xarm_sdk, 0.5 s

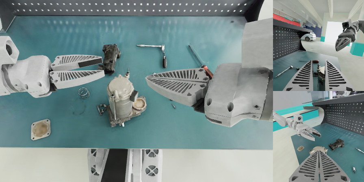R 404 -119 295, 39 78 -49, 84 -52 -16, 0. L 464 17 262, 25 -96 -12, -96 -26 12, 39. Camera 255 -89 546, 44 1 -90, 2 -100 0
right.set_servo_cartesian([404.5, -119.3, 294.8, -161.6, -58.7, 42.4])
right.set_gripper_position(0)
left.set_servo_cartesian([464.4, 17.0, 261.9, 133.6, -80.2, -28.6])
left.set_gripper_position(278)

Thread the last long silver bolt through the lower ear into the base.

finish()
